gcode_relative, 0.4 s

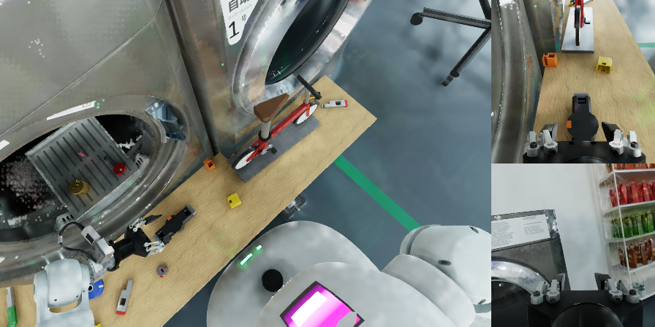R 91 -754 810, 94 -33 -2, -33 -93 -16, 49. L 425 133 308, 2 -71 -71, -100 -2 0, 68. Camera 203 13 1180, 23 -20 -95, -66 -75 0

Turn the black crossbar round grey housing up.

T1 G91 G1 X25.1 Y44.0 Z-27.1 A4.0 B1.6 C4.7 S48.5
T2 G91 G1 X-0.3 Y0.3 Z0.4 A0.0 B0.0 C0.0 S67.0
